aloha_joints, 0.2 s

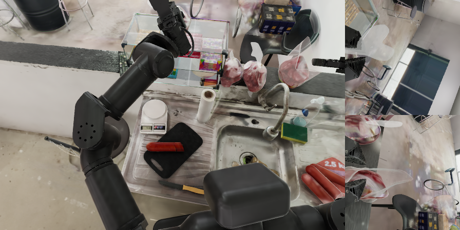R joints -92 -84 58 -81 -103 67 -6, 553 -526 364, 78 12 -61, 0 -98 -20, 28. L joints -105 22 -79 -74 118 4 61, 757 63 529, 98 1 -20, 9 -92 39, 8. Camera 36 147 977, 50 -7 -86, -15 -99 0
[-1.841, 0.389, -1.380, -1.296, 2.058, 0.062, 1.060, 0.09, -1.611, -1.470, 1.018, -1.415, -1.798, 1.169, -0.100, 0.30]

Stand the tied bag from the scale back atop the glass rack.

[-1.840, 0.389, -1.381, -1.297, 2.061, 0.066, 1.064, 0.00, -1.611, -1.470, 1.018, -1.415, -1.798, 1.169, -0.100, 0.30]
